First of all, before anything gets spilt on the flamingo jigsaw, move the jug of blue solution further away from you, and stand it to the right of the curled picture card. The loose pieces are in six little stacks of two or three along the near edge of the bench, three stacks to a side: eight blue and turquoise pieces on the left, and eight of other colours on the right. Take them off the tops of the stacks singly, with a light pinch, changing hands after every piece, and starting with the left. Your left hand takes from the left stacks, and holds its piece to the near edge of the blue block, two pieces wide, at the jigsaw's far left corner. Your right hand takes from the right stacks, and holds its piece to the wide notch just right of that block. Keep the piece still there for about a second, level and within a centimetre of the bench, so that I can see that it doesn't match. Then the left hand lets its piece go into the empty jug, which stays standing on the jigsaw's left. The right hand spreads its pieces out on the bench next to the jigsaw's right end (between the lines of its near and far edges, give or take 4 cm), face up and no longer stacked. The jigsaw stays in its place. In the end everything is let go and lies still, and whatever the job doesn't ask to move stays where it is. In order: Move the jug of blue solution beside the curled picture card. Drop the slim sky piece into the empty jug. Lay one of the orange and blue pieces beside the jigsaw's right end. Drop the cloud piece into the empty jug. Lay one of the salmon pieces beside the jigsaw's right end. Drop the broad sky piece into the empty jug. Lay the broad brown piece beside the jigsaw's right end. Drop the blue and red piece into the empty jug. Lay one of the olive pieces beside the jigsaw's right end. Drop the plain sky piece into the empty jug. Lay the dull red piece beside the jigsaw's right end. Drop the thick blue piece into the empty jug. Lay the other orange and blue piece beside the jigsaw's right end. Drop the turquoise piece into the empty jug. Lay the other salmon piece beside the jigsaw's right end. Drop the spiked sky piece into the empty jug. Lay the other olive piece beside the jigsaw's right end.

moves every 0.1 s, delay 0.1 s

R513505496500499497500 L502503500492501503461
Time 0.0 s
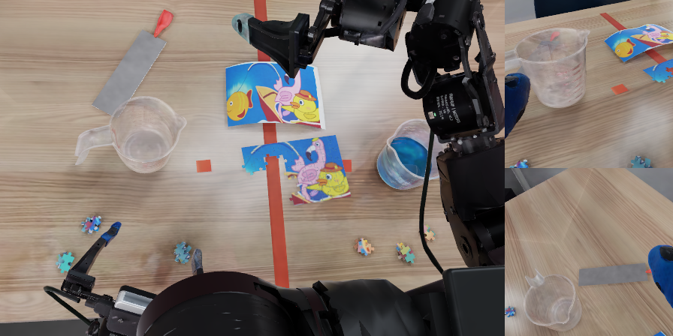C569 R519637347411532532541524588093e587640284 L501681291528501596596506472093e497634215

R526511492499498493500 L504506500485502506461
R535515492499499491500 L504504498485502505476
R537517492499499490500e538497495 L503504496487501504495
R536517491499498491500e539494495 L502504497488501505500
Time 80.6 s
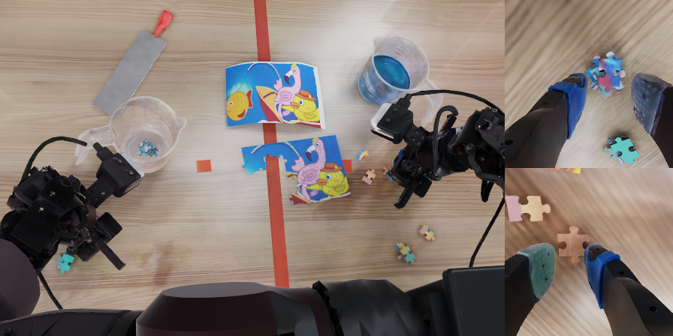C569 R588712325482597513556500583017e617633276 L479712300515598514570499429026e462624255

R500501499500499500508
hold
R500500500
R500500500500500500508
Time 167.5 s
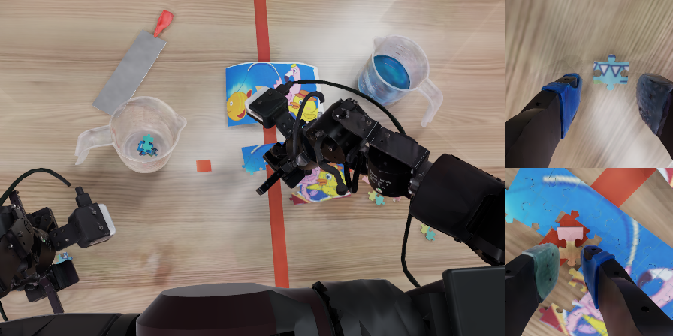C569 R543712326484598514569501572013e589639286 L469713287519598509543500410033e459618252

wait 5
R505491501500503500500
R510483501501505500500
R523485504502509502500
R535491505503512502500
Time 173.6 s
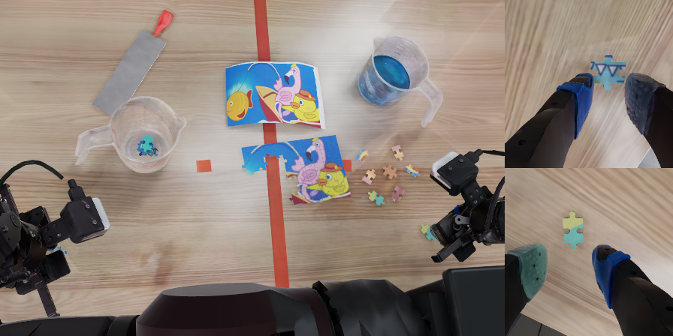C569 R602704302487598518579500561026e634618260 L468705287519598509544499410019e456611250

R500514498499499501500 L531500516
R498514498 L536500520
R498510500 L528499518
R497508500 L528500518
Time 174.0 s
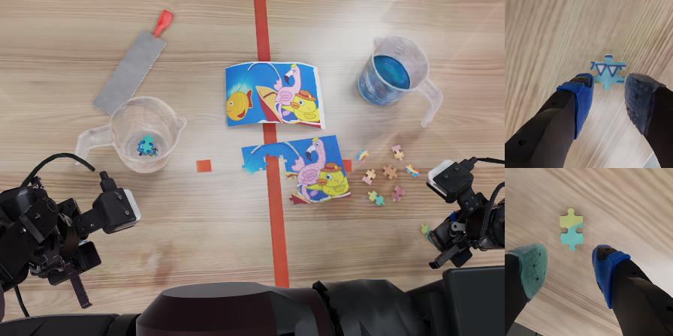C569 R602709301487598516578500562026e633621260 L478705290519598507544498410019e458615252

R497507501 L531500520
R498507502 L539499523
R498504502 L527499517
R498503502 L525499516
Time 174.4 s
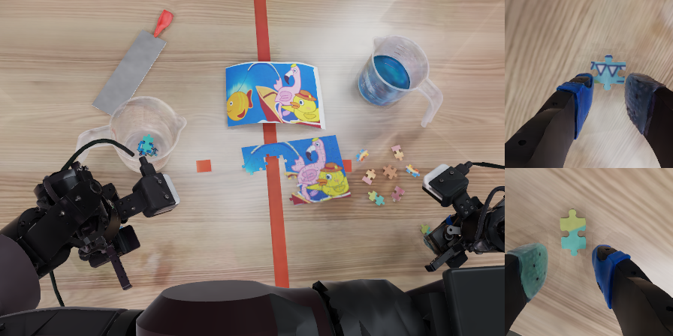C569 R602712300486598516578501562026e632622260 L487706295518598507544498410019e460620255

R498503502 L529500518
R498504502 L538499523
R497502502 L530498517e509510516
R497501502 L527498517e510509516
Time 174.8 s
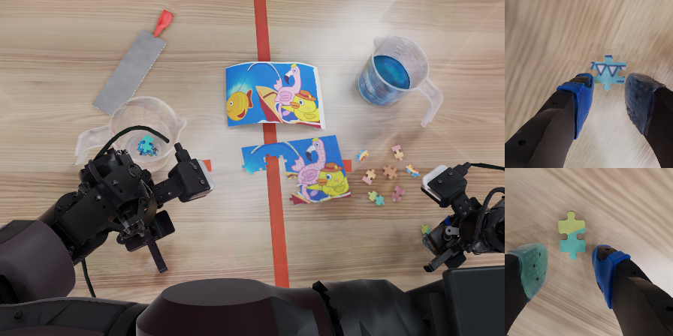C569 R602713300486598516578501562026e631623260 L500706301519598508544498410019e465626259

R497501501 L529500518
R498501501 L537499522
R498501501 L528499515
R498501501 L526499515
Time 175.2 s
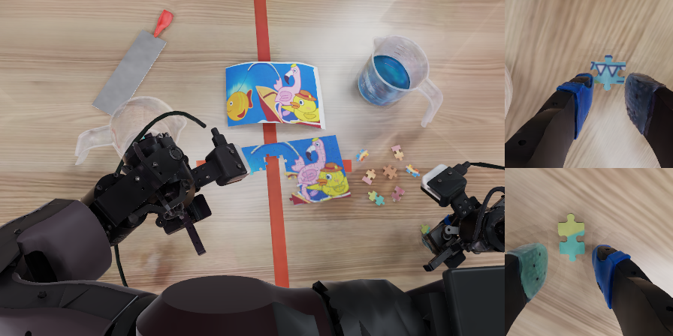C569 R602713301486598516578501562026e631623260 L511706307520598508543499410019e470631265

R498501500 L529500517
R498501500 L537499521
L527498515
L524499514
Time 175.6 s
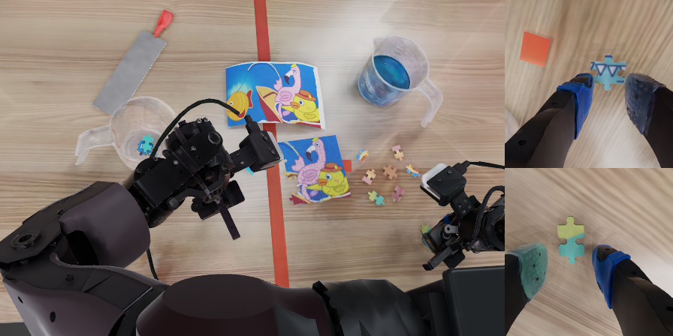C569 R602713301486598516578501562026e631624261 L521706312520598508543499410019e477635271

L524500515
L527499515
L520498511
L513502509
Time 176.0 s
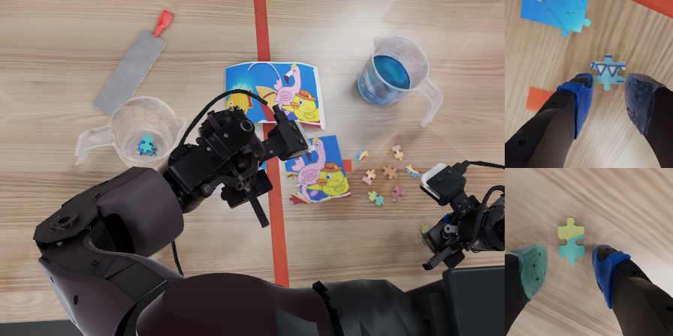C569 R602713301486598516578501562026e631624261 L530707316521598508543498410019e484637275

R499501499 L511504509
L511504508
L511503507e513505503
L509502507e512504502
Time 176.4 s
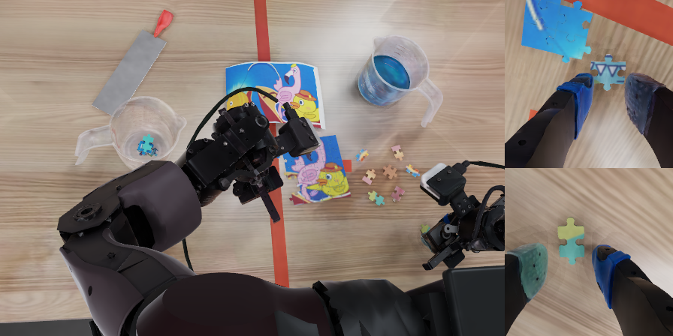C569 R602713301486598516578501562026e631624261 L533709318519598508543499410019e488638277

L507503504
L505507500
L504508500
L504506501
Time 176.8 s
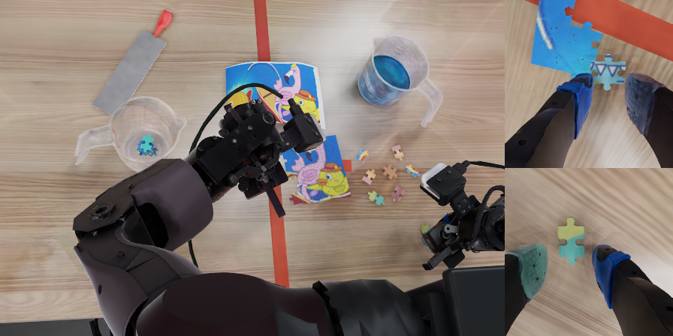C569 R602713301486598516578501562026e631624261 L535710320519598509544500410019e491639278

L504503500
L503501500
L502500500
hold
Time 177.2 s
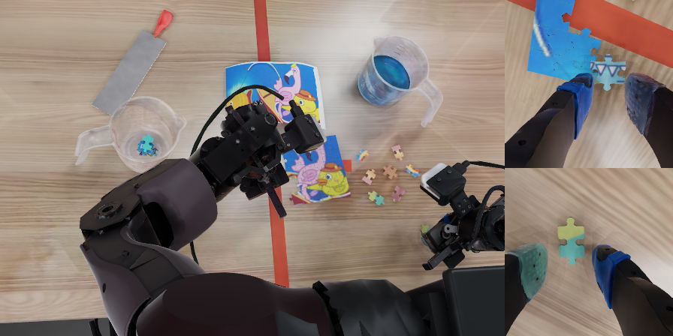C569 R602713301486598516578501562026e631624261 L535711320519598509544499410019e492639278

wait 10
L496489501500498500500
L492479502500496500500
L485472504501493500500
L475472506501490501500
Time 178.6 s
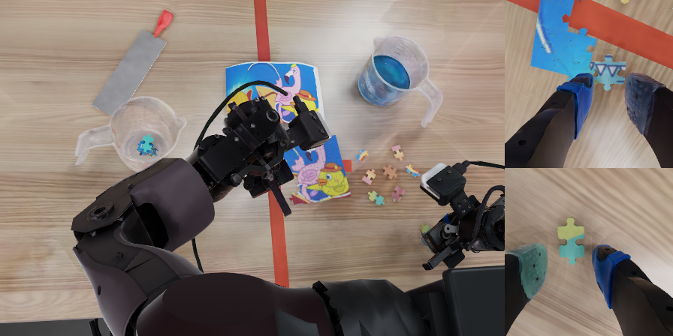C569 R602713301486598516578501562026e631624261 L535706320519598509546499411019e490639278

L479477505500492500500
L478478505500492500500
L476475505500490500500
L472472507501489501500
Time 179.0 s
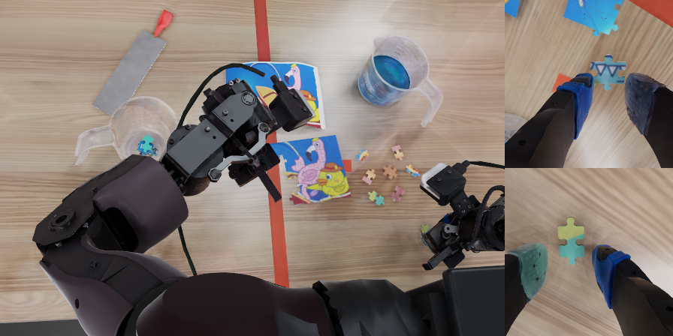C569 R602713301486598516578501562026e631624261 L529698321519598511554499416019e484637276

L469475509501490501500
L467478509501490500500
L465480509501489500500
R499501499500500500495 L463487509501491501500
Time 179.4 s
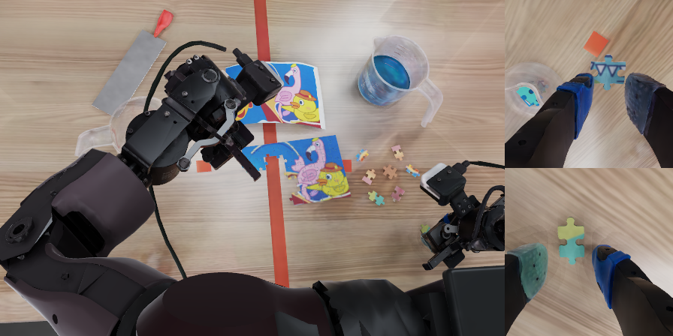C569 R602713301486598516578501562026e631624261 L516688324517598513567499426019e476633274

R499501499500500500495 L461494509501494501500
R499501500500500500495 L463497508500495501500
R500501500500500500495 L464506507500496501500
R500501499500500499495 L468513508
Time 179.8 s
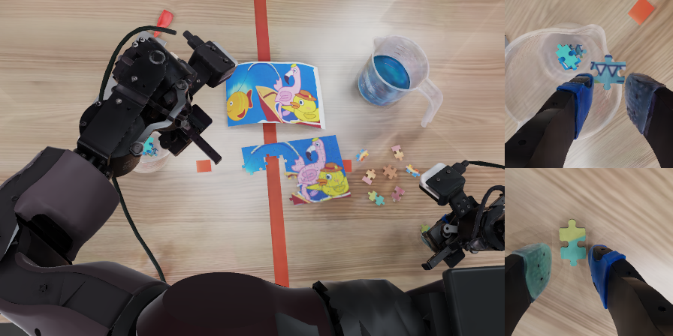C569 R602713301486598517578501562021e631624261 L503686327515598514572499431019e471629271

R501501499500500499495 L478519504
R501500500500500500495 L490520501
R501500500500500500495 L498513499500499500514
R502501500500501499495 L501505498499500499509
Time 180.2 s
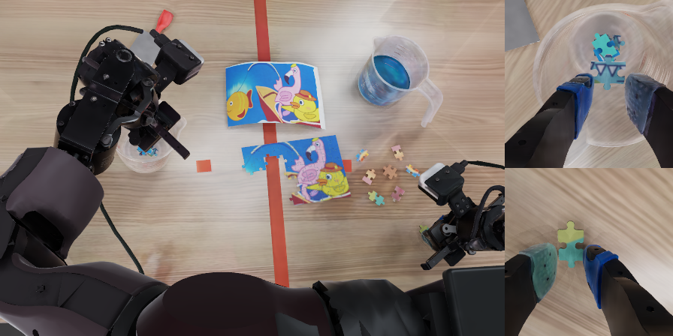C569 R601713301485597517578501563015e631624261 L495692330514598516574501432022e471629271

L500502498
hold
R501500501500500499508
hold
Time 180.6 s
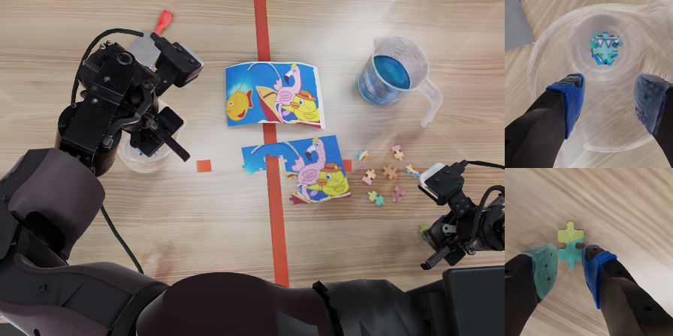C569 R601713301485597517578501563014e631624261 L495693329514598516574500432028e471629271

hold
L500488499501499500500
L500475499501498499500
L498473499506492497500
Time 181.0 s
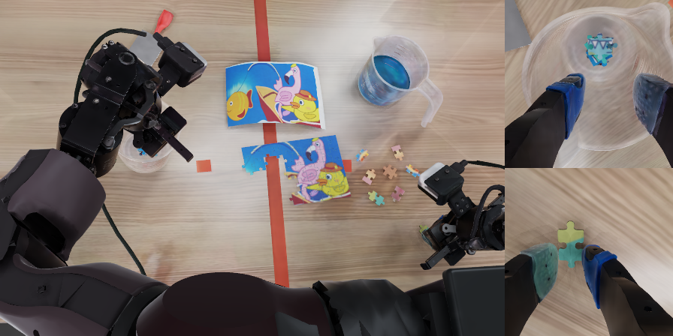C569 R601713301485598517578501563014e631624261 L496692329515598516574500432028e471629271

L493477499510486496500
R502494499 L493483491510486494540
R503488498 L493486487509486494540
R503485498 L492491487506489496533
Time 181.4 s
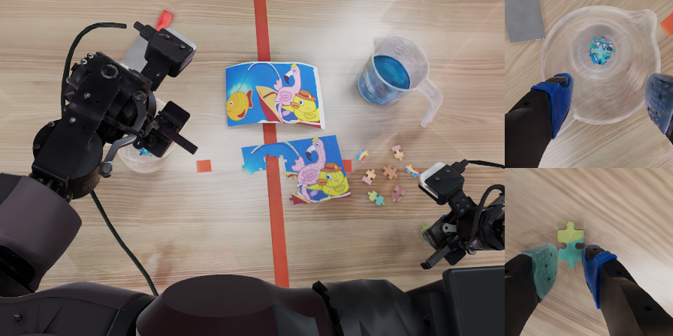C569 R601713301486598517578500562014e631624261 L496682329518594529583501445042e466626264

R504487497 L494495490504494498513
R503489499 L496496493503495498500
R503490500 L497496494502495498500
R502490500 L496497495502496499500
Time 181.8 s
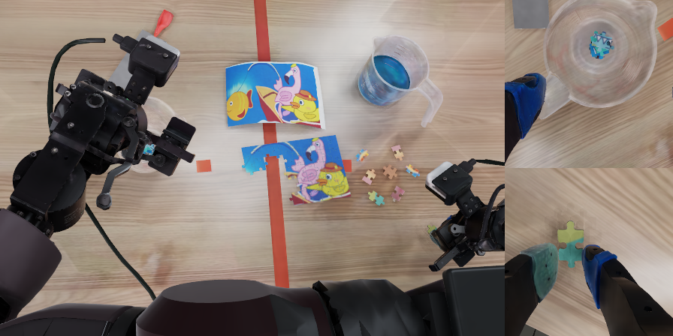C569 R602708300487598517578500563014e633620260 L494679325519590539590500456074e462623256

R502490500 L496497496503496499500
R501491499 L497497496502496499500
R501494500 L498498496
R501497500 L499499499
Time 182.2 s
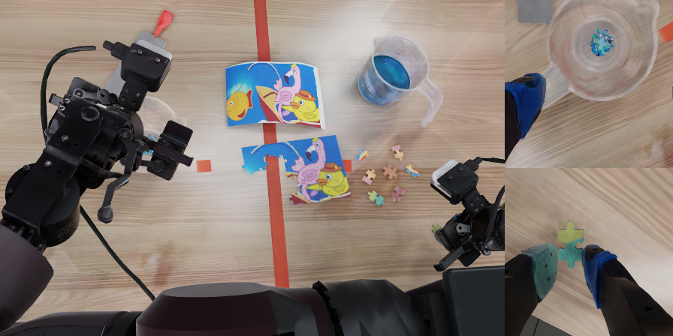C569 R603705300487598517578500563014e635617260 L493678324518589542592500461074e461622254

R501498501
R500498501
R500498501
R500498501
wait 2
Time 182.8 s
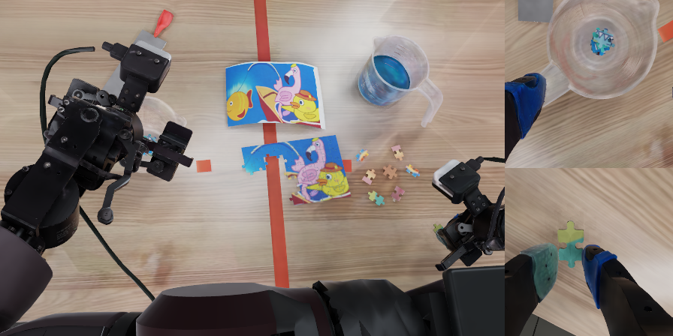C569 R603705300487598517578499563014e635617260 L493678324518589542592500461074e461621253

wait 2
R491500504
R483500508
R470501513
R463500518
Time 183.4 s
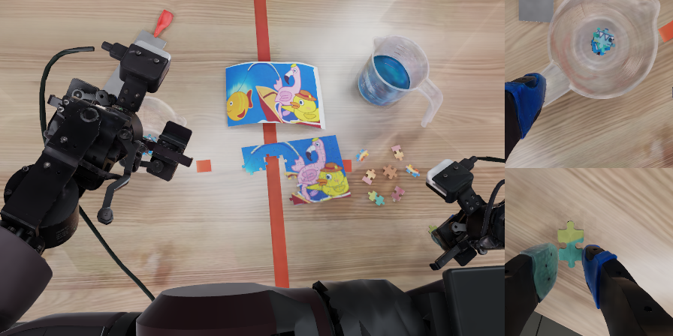C569 R600705300488598515578500562014e633620261 L492678324518589542592500461074e461621253

R459500519
R459500519
R464500517
R464500517
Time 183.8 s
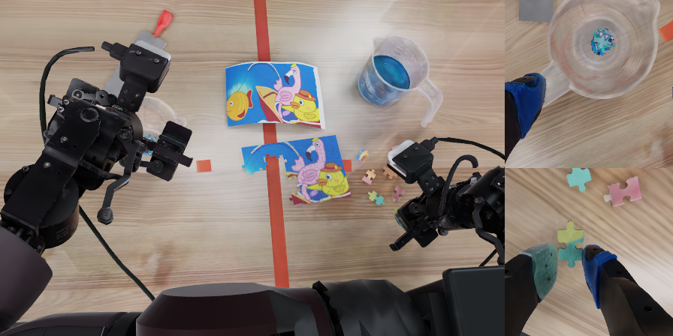C569 R587706306487598515578500562014e627628265 L492678324518589543592500461074e461621253

R464500517
R462500517
R462500518
R461500518
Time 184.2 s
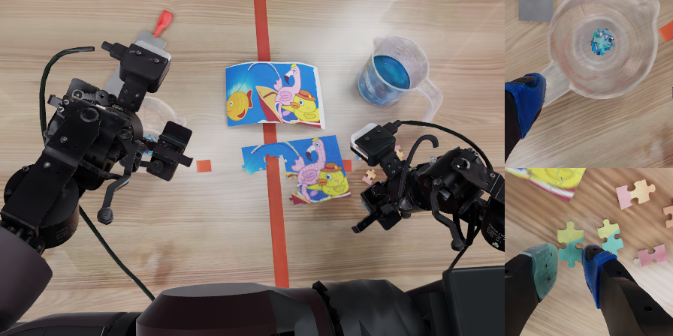C569 R574706312487598515578501562014e618635270 L492678324518589543592500461074e461621253

R462499518
R461499517
R461499518
R464498516
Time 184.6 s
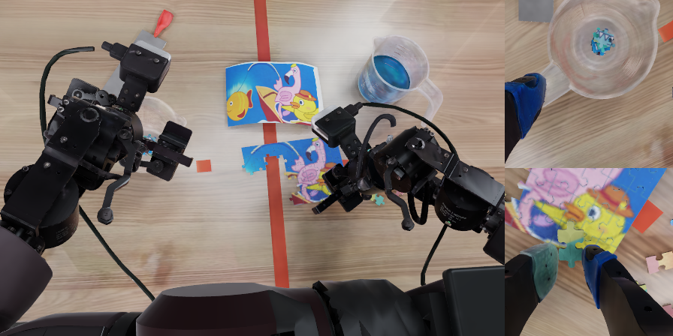C569 R561707318487598515578501562014e608639276 L492678324518589543592500461074e461621253

R467498515
R472499513
R475499511
R483498508
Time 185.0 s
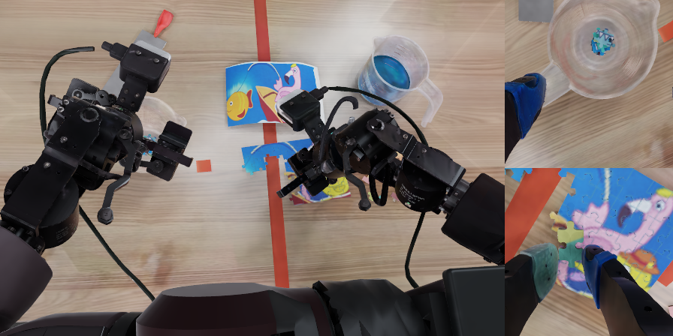C569 R551707322486598515578501562014e598640280 L492678324518589543592500461074e461621253

R487501507
R490505506
R490506505
R490504505
